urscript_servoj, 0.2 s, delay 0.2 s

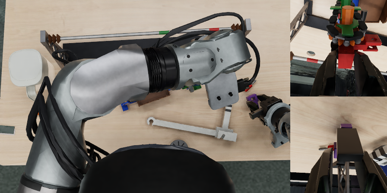R joints -48 -57 104 34 -95 20 -7, 251 -246 31, 50 25 -83, -46 89 0, 24. L joints -115 7 -98 26 -3 11 -75, 297 -74 231, 25 9 -96, -34 94 0, 20. Camera 109 20 821, 18 0 -98, 2 -100 0
servoj([-0.8436, -0.9893, 1.8099, 0.5848, -1.6524, 0.3487, -0.1227]) # right
rq_move(181) # right
servoj([-2.0063, 0.1245, -1.7153, 0.4474, -0.0608, 0.1905, -1.3038]) # left
rq_move(193) # left

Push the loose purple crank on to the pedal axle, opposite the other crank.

servoj([-0.9019, -1.1536, 1.8187, 0.3366, -1.6621, 0.3206, -0.0517]) # right
rq_move(255) # right
rq_move(255) # left
